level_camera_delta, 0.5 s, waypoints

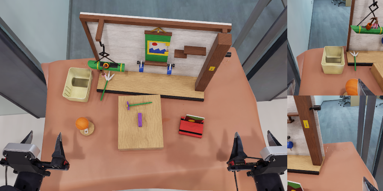R 282 622 127, -6 14 99, 100 7 5, 84. L -267 626 129, 8 21 98, 100 -1 -8, 71. Camera 813, -1 93 37, 100 1 0

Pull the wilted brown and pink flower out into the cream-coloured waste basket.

L567492559512499500472
